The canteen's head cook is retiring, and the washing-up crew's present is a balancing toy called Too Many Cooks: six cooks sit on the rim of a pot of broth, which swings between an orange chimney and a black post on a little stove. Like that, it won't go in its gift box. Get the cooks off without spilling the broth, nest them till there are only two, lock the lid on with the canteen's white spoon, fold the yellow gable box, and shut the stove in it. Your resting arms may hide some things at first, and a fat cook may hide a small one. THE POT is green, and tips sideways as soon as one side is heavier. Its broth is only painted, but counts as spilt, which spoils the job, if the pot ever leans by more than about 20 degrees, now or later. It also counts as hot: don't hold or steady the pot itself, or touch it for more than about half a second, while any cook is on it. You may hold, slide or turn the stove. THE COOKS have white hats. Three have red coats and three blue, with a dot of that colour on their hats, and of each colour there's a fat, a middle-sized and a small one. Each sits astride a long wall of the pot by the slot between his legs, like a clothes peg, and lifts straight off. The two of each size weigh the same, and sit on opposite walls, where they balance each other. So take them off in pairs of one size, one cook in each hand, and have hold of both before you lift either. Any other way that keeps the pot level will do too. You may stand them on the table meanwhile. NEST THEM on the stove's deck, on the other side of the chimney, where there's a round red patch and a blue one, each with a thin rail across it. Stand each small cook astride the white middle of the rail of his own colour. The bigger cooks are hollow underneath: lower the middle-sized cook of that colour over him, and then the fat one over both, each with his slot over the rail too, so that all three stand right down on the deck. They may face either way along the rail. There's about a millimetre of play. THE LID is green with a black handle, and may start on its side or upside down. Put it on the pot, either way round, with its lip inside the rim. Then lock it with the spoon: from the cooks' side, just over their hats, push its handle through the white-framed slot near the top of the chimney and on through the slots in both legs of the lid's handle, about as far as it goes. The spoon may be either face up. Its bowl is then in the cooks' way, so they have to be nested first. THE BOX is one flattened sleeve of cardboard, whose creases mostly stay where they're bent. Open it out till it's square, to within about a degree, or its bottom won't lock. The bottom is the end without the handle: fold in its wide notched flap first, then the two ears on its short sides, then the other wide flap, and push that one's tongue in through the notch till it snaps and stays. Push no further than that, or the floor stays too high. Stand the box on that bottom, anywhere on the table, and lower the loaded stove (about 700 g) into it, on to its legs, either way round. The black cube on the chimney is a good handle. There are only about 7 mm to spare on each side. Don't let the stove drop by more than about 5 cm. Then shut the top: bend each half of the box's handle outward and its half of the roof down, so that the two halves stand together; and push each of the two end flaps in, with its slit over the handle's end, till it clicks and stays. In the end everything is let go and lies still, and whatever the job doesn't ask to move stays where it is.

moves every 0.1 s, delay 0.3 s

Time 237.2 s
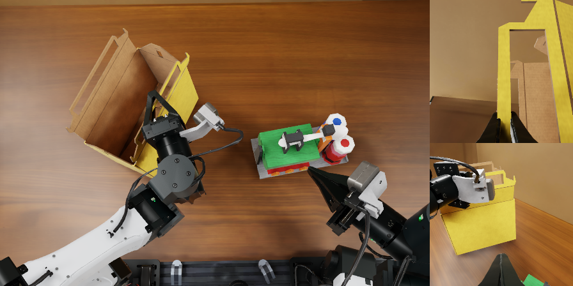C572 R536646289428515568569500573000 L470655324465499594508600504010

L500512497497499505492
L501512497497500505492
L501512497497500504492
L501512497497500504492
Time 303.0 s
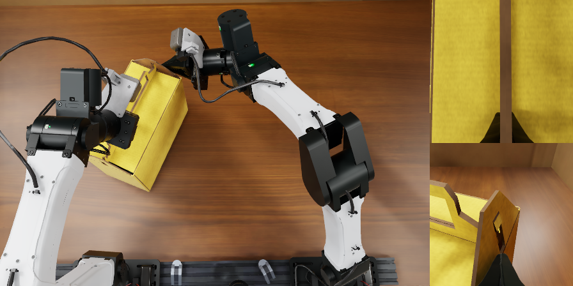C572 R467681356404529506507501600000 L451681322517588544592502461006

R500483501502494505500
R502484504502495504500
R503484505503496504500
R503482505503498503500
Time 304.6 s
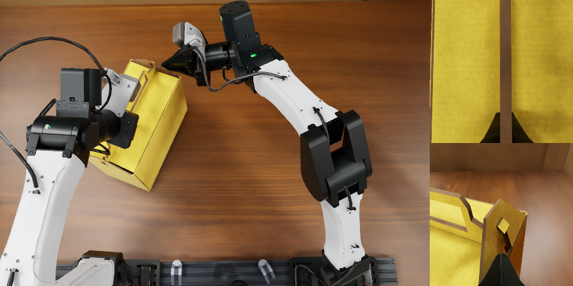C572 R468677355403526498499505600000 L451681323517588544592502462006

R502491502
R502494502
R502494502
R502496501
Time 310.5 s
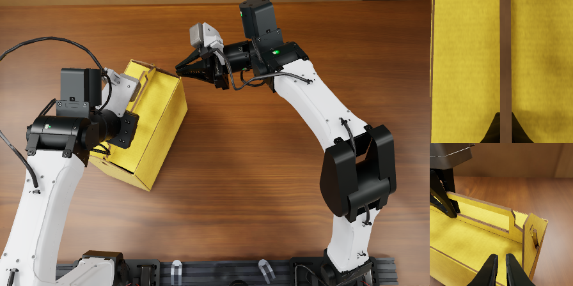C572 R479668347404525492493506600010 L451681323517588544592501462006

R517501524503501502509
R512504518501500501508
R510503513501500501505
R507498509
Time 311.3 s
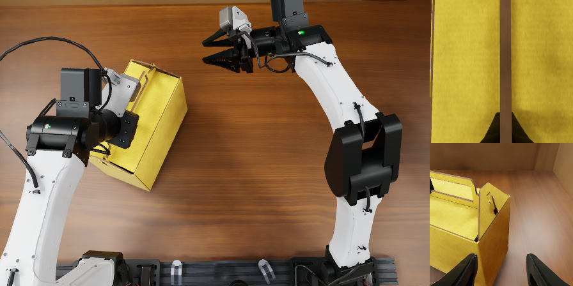C572 R491671360403526499500502600038 L451681323517588544592501462006

R504497500
R504497500
R503498501
hold
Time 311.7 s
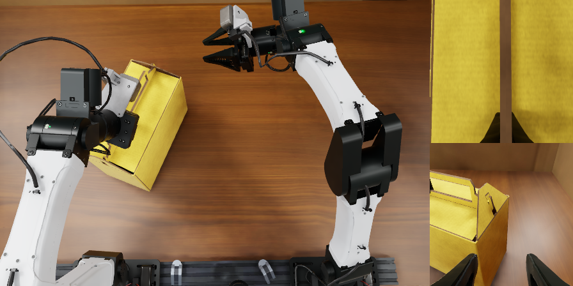C572 R491670360403526499499501600039 L451681323517588544592501462006

hold
hold
hold
hold
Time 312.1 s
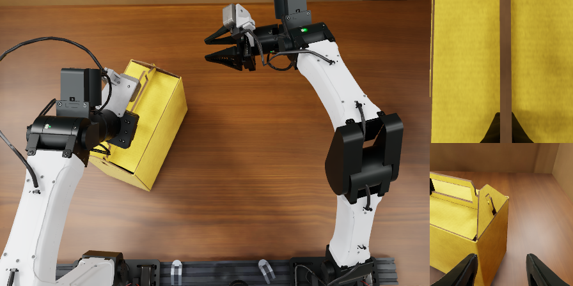C572 R492670360403525499499501600039 L451681323517588544592501462006

L500500500500499500518
L500500500500499500518
L497486493498499502512
L494472488497498503500
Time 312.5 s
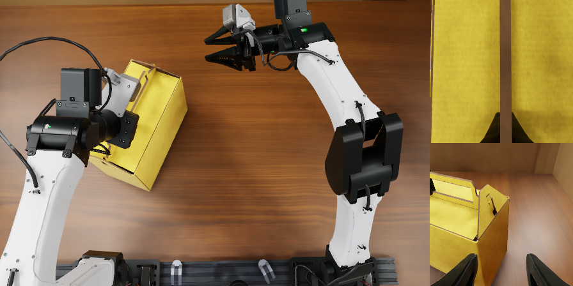C572 R492670360403525498499501600039 L451681323517588545592501461008

L488461487499495504500
L482461484500493504500
L477477468498490504500
L473488456498487504500
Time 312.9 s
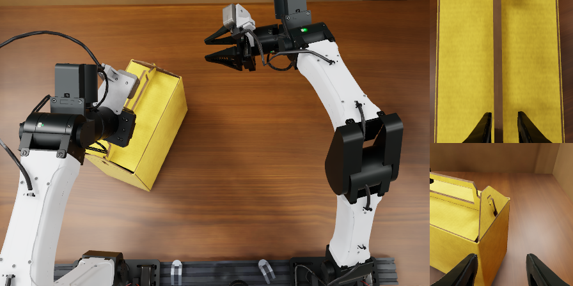C572 R492670360403525498499501600039 L452674322519588544592500461022

L471496447498485504488
L470504444497485504488
L470514445494485504490
L471519447493486504500
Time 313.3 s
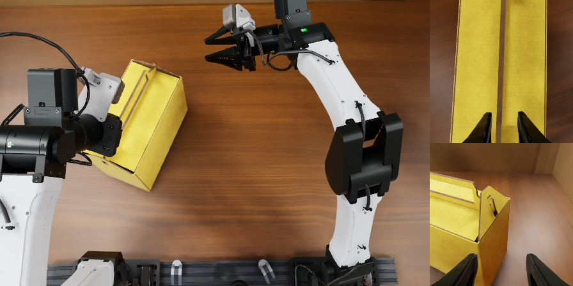C572 R492670360403525498499501600039 L447663310516586548595500468016

L479528463493490504495
L487535477494494504500
L495540490493498504500
L498540494493500503500
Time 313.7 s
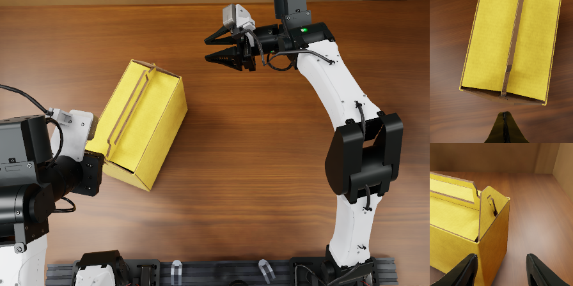C572 R492670360403525498499501600039 L440663294509586550598500482000

L497534495493499503500
L497529494493499503500
L496517495495499504500
L496509496496499504500
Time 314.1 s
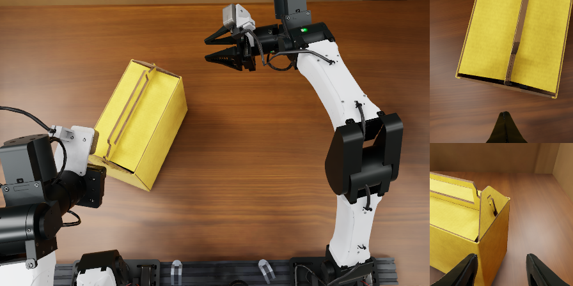C572 R492670360403525498499501600039 L440672293509586550598500482000

L495507496496499504500
L494508496496498504500
L494508496496498504500
L494508495496498504500
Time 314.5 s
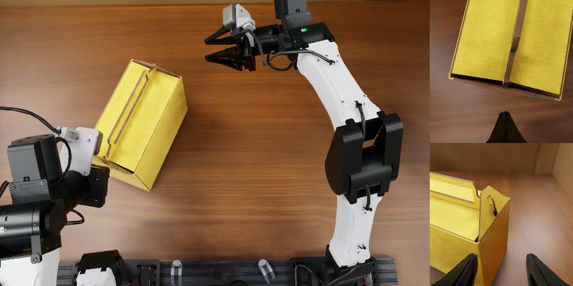C572 R492670360403525498499501600039 L440673294509586550598500481000

L494508496496498504500
L494508496496498504500
L495507496496498503500
L497507496497499502500
L498506496497499501500
L500505497
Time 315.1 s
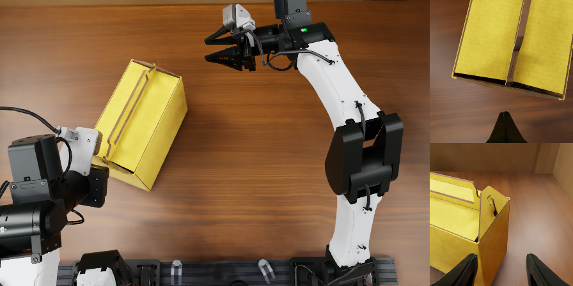C572 R492670360403525498499501600039 L439673293507587549598503482000

L500504498
L501503499
L501502499
hold
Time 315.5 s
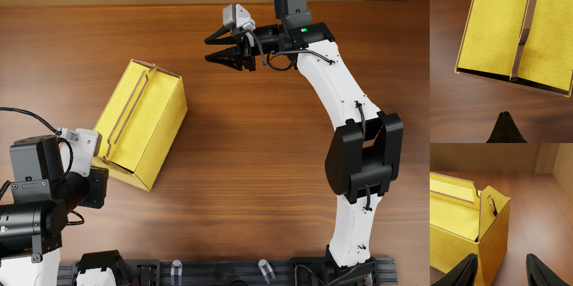C572 R492670360403525498499501600039 L439674293505588548598503483000

hold
hold
L502497506
L504494512
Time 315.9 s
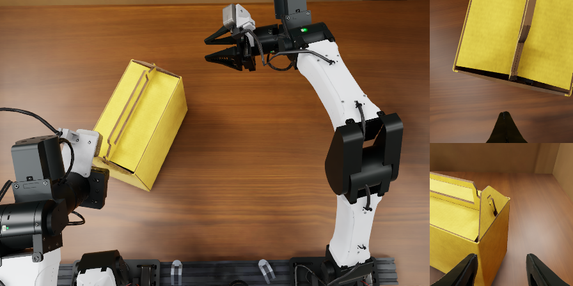C572 R492670360403525498499501600039 L439675292505588547599503483000

L505491515
L504489517503499500500
L504485518505498500500
L504485518505498500500
L504485519505498500500
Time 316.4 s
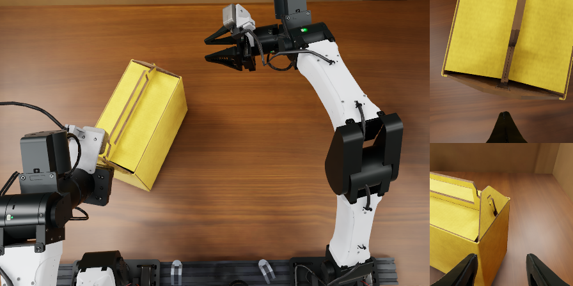C572 R492670360403525498499501600039 L441676294507590544598502481000

L503486520505498500500
L503488519505498500500
L503488519506498500500
L504493517505499499500
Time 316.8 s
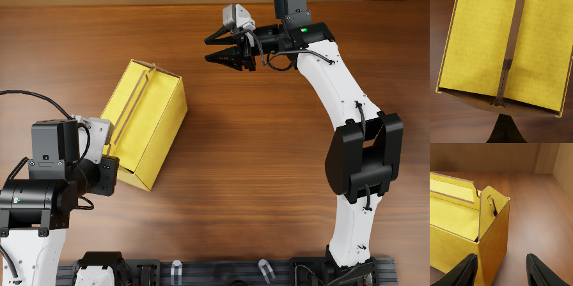C572 R492670360403525498499501600039 L443676298506590543598502482000

L504498514503499499500
L505500513
L505502512
L504502510
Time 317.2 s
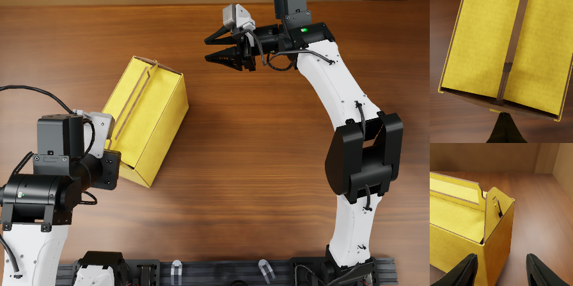C572 R492670360403525498499501600039 L443676301505589545599503484000

L503502507
L502501506
L502501506
L496497495501500499500
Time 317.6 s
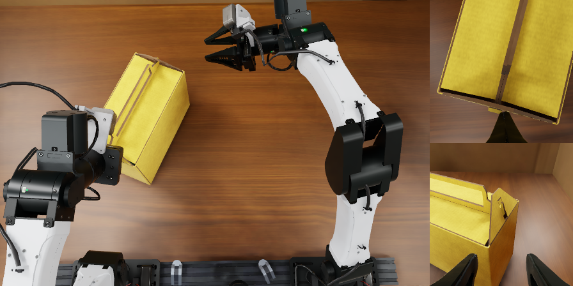C572 R492670360403525498499501600039 L444676303504588546599503484000

L490494484502499499500
L487487478503499499514
L487478475505500500507
L490469480504502500518
L492461485503503500513
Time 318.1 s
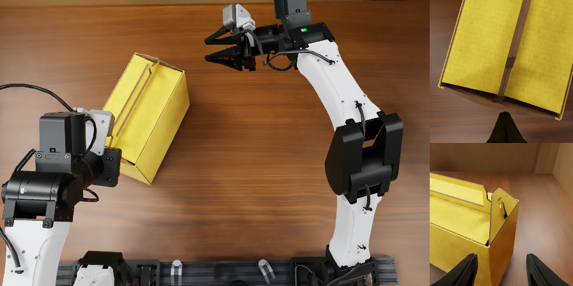C572 R492670360403525498499501600039 L442676300504589545599503486002

L493456490505503500522
L495458491505503500514
L497466494505503500512
L498474497504502500506
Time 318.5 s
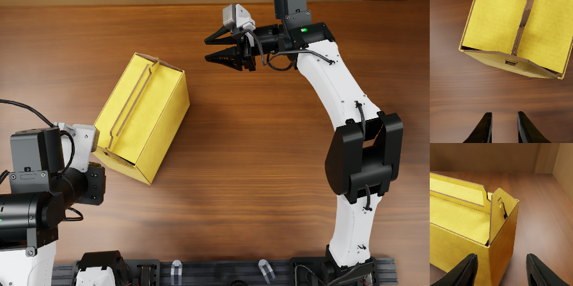C572 R492670360403525498499501600039 L438669292503590544599503487025

L501485497504503499500
L504491496503504499500
L504492497503503499500
L503493498503502500500
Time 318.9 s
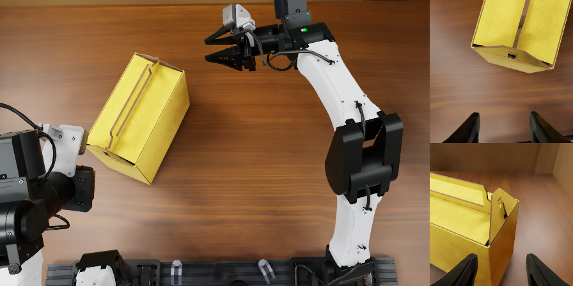C572 R492670360403525498499501600039 L437661289503589545599504486040

L502493499503502500500
L501493499503501500500
L501494499
L501494499
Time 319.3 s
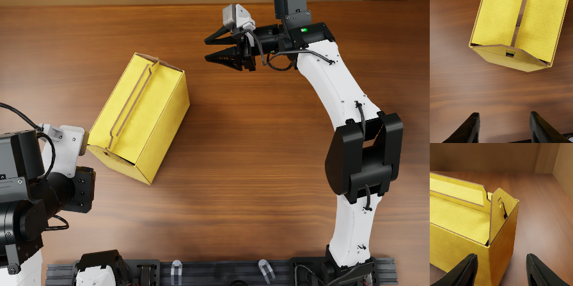C572 R492670360403525498499501600039 L438661288504589545599503485040

L501494500
L501494500
L501495500
L501496500
L501497500
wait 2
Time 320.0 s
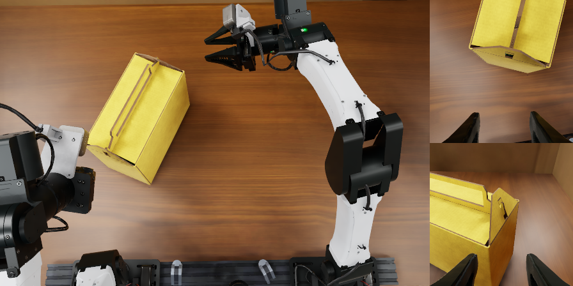C572 R492670360403525498499501600039 L438660288505588546599503484040

hold
hold
R486509501500498500488 L502515505498505499489
R473519503500496500488 L503529510497509499489
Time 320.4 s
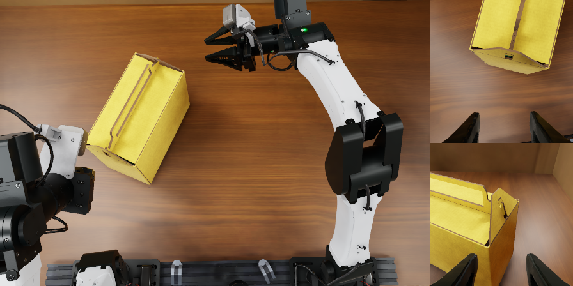C572 R492670360403525498499501600039 L438660288504588547599504484040

R469528508499496500479 L506539514496514499483
R466533507497496500485 L508541513495516500488
R468529507497497500481 L508532512496513500494
R471525507498498500487 L506526509496509500500
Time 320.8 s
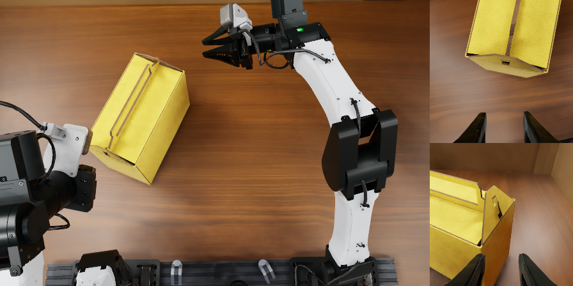C572 R487674363403524497497499600020 L439664291508588548597503476024

R473522499497497499500 L505520508497506499500
R474522492496497499500 L506518508497505499500
R474517488497497499500 L506518508497504499500
R475514487497497499500 L506518508496503499500
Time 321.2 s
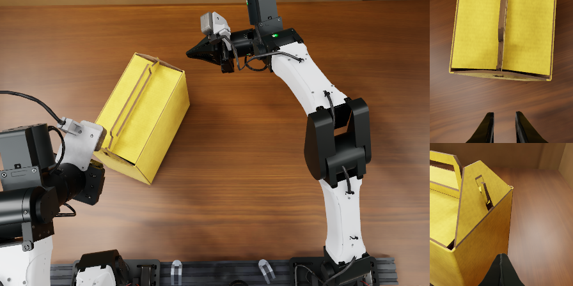C572 R480684365403524494494501600000 L441670295513588546594504467019

R479509486497498499500 L502512506497501500500
R483504486498499500500 L497506505499499500500
R487504486 L496505502
R490505484496500499500 L497505502
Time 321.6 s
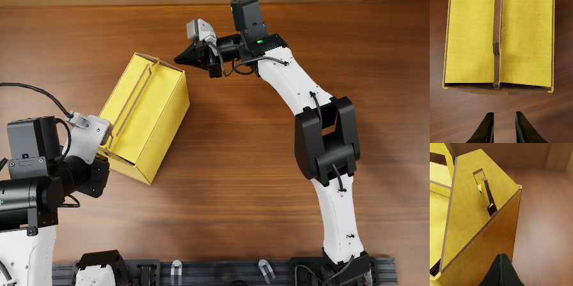C572 R472687363403524491491500600000 L442672299515588545593503463019

R496502492497501499500 L498505501
R502498500 L497505501
R503495502 L497505501
R501494500 L498505501
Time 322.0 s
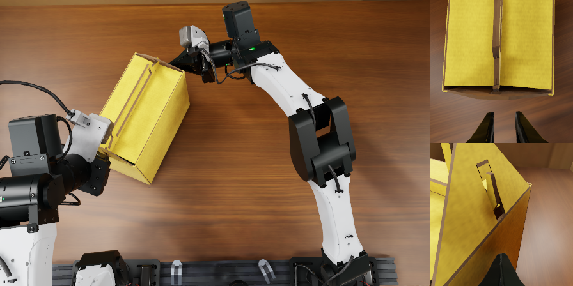C572 R469691361403524491491501600000 L442672299515588545593503463019

R500494500 L498505501
R500495499 L498506500
R500495499 L498506499
R500495499 L499505499
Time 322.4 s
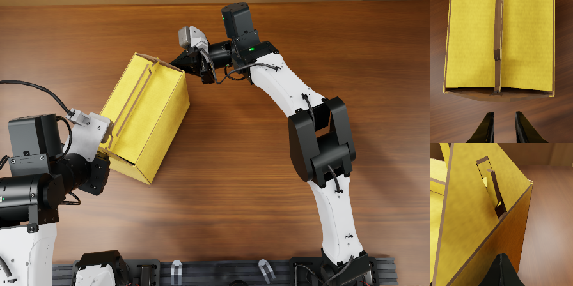C572 R469690361404525491491503600000 L442672300515588546593504463019

R500495499 L500503499
R500496499
R500496499
R500496499
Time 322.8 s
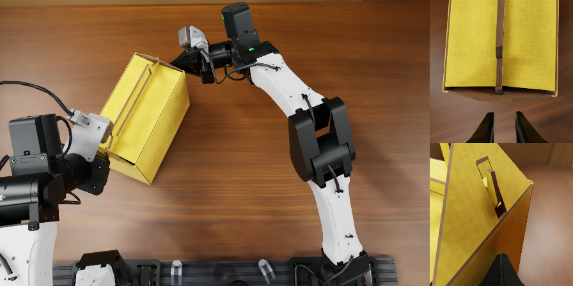C572 R469690361404525491491503600000 L442673299515588545593503464019

R500496499
R500496499
R500496499
R500496500
R500496500
R500496500
R500496500
R500496500
R500496500
R500497500
R500496500
R500497500
R500497500
R500498499
R500498499
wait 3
R500502499
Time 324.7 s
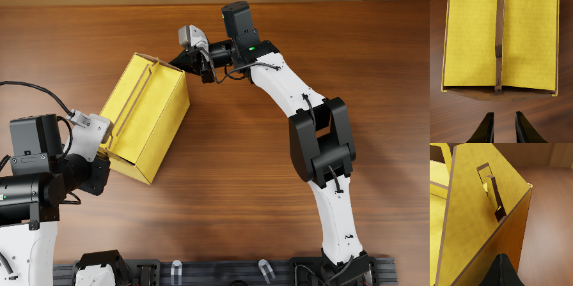C572 R469689361404525491491502600000 L442673299515588544593503464019

R500502500
R500502500 L499496505501500500500
L499492511502500501500
R500502500 L500493513
L500492514
L501490514504499501500
L503489514504500500500
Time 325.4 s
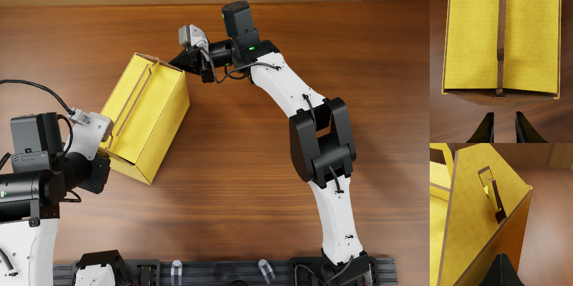C572 R469689361404525491491502600000 L441674301515589544593502464019

L504490513503500500500
L504491513
L505496511502500500500
L504500509501500500500
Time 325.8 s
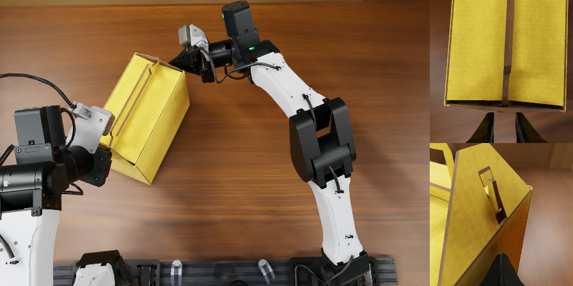C572 R469689361403524491491502600000 L442675304515589544594502465019

L504501508
L504503507
L504504506
L504505506
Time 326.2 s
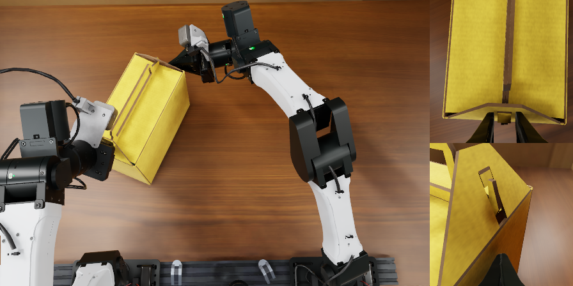C572 R469689361403524491491502600000 L443675307515588545594502465019

L503505504
L503504503
L503505502
L503505502
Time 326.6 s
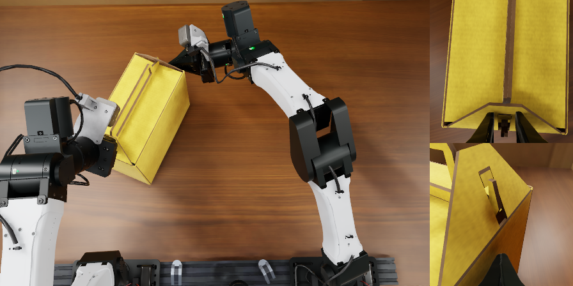C572 R469689361403524491491502600000 L443675308515588546594503465019

L503505502
L503505502
L502505501
L502504500
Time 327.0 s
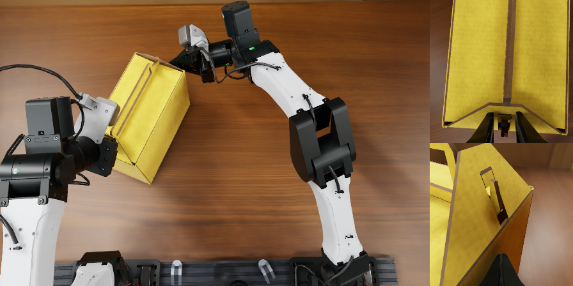C572 R469689361403524491491502600000 L444675308514587546594503465019

L502504500
R507497503500501500500 L501501498
R513492506 L500498495
R522485507501503500514 L499495493
R527477508503503501508 L498492492
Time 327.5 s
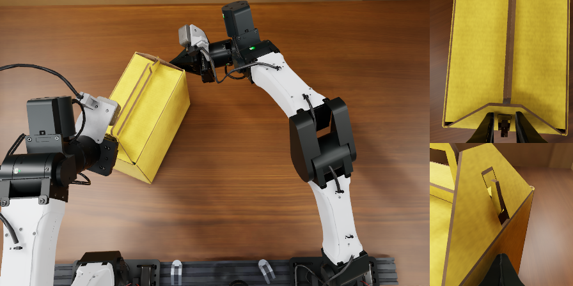C572 R469689361404525491491502600000 L444675309514587546594503465019

R532470504504503501515 L496484491501499500500
R534462499505503502510 L494478490
R535458497506503502519 L492469488505498501509
R536462494504503502513 L490464486507497501509
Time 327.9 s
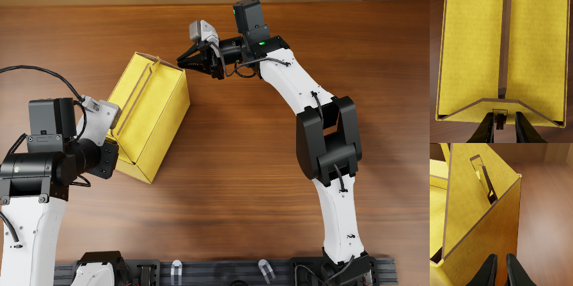C572 R476689364404526493495507600011 L444677306514590542594501465019

R533471494503503501515 L489460481507496501514
R530478494501502500510 L487459478507495501509
R521485494501501500508 L487461479507495501511
R514486495503500501500 L489463481507496501507
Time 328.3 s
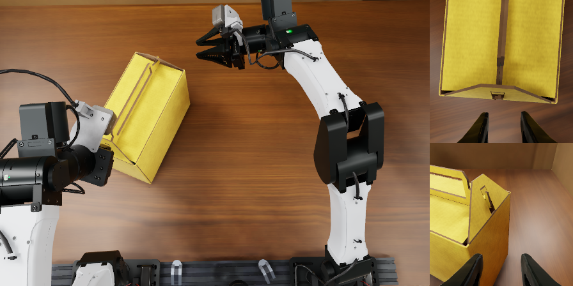C572 R490675365403524500500503600036 L442672300513591540595500468032

R506486495505500501500 L492470486506498501505
R503486495504499501500 L495475491506499501500
R501489495503499501500 L498481495506500500500
R501492496 L499484496505501500500
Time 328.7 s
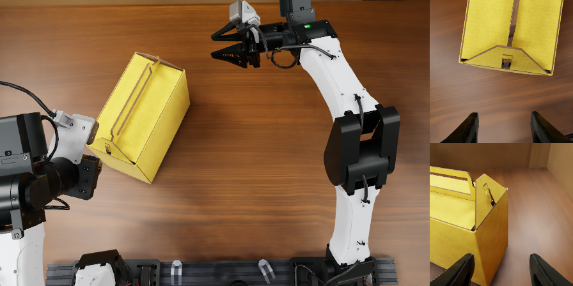C572 R495673365403525501502505600043 L438664293509591541597502474043

R501492497 L500486497505501500500
R501492497 L500486497505501500500
R501492497 L500486497505501500500
R501494497 L500486497505501500500
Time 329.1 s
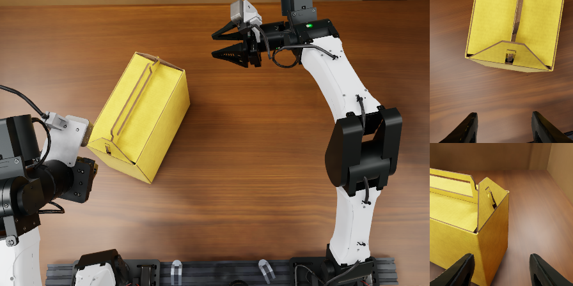C572 R495672365403525500501504600043 L437663293509590542597502475043

R501498498 L501488498505501500500
R501502499 L501493499
R500505500 L500497499
R500505500
